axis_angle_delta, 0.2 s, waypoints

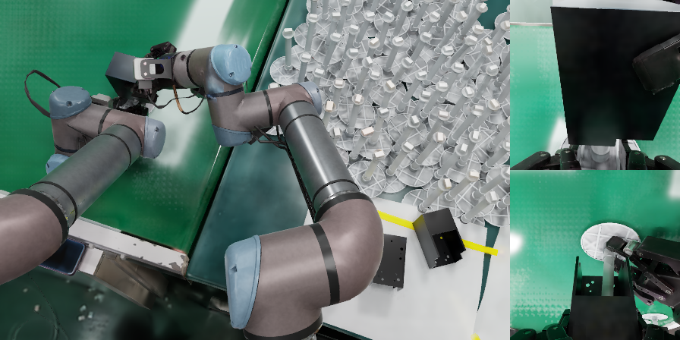R 741 306 141, 20 80 -57, -98 17 -9, 63. L 733 331 35, 85 -15 -51, -17 -99 0, 44. Camera 154 -44 1099, 38 5 -93, 13 -99 0

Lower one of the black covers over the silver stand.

right position: -0.4 0.0 -0.1; rotation: 0.12 0.99 0.00 3.6; gripper: 2.4
left position: -1.6 0.1 0.5; rotation: 0.18 0.98 0.00 3.0; gripper: 4.4
